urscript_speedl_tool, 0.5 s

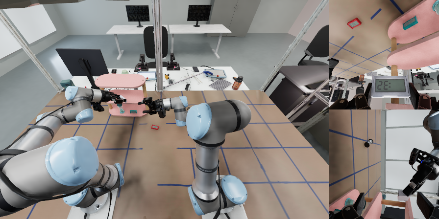R -171 624 595, -98 21 -1, -21 -98 -1, 88. L -303 593 660, 56 63 54, -72 4 69, 63. Camera 917, 0 73 68, 100 0 0

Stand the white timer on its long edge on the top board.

speedl(in_tool([-0.001, 0.003, -0.008, 0.00, 0.00, 0.00]), a=5) # right
rq_move(0) # right
speedl(in_tool([-0.043, 0.021, -0.006, -0.28, 0.05, -0.22]), a=5) # left
rq_move(189) # left
